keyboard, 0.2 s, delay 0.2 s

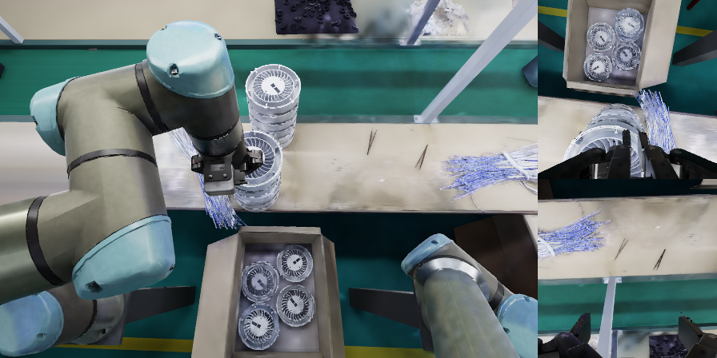R 527 353 284, 0 89 45, -100 -3 5, 88. L -81 497 201, -1 100 0, -100 -1 -9, 10. Camera 867, -1 93 36, 100 1 0

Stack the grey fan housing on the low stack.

L> d22 f20 s1 x1
